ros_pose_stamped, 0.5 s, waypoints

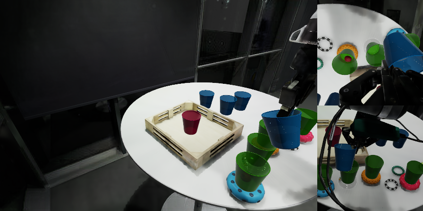R 427 107 211, 4 18 -98, -3 98 18, 6. Camera 286 563 448, 76 -42 -49, -51 -86 -4
pose: {position: {x: 0.4272, y: 0.1066, z: 0.2107}, orientation: {x: -0.011, y: 0.996, z: 0.089, w: 0.022}}
gripper: {position: 0.0055}

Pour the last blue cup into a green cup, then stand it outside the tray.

pose: {position: {x: 0.3866, y: 0.0914, z: 0.1634}, orientation: {x: 0.101, y: 0.991, z: 0.052, w: -0.075}}
gripper: {position: 0.0000}
